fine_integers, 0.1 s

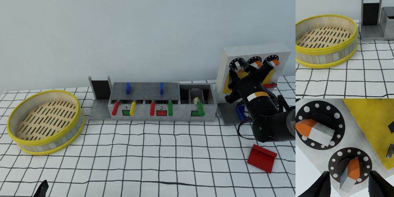R 507 -228 176, 100 4 2, 0 53 -85, 36. L 178 292 164, 96 -2 -27, -3 -100 -2, 100. Camera 5 20 564, 71 3 -70, -1 -100 -5
50652,-22839,17609,-8061,13892,-7687,3628,17750,29173,16449,-25057,583,-18918,9980

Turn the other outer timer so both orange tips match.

50664,-23031,17219,-8243,14035,-7716,316,17755,29161,16456,-25067,573,-18926,9980
